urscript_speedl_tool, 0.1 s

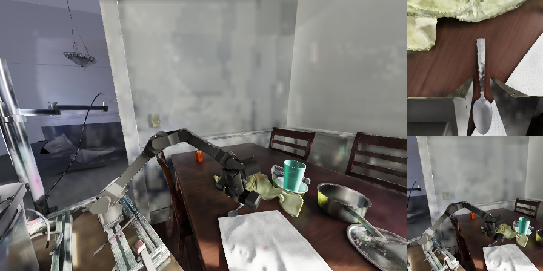R 142 419 498, 24 93 26, 69 2 -72, 25. Camera 455, -1 21 98, 100 4 0

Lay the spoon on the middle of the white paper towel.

speedl(in_tool([-0.012, 0.007, 0.058, 0.03, -0.01, -0.05]), a=5)
rq_move(183)
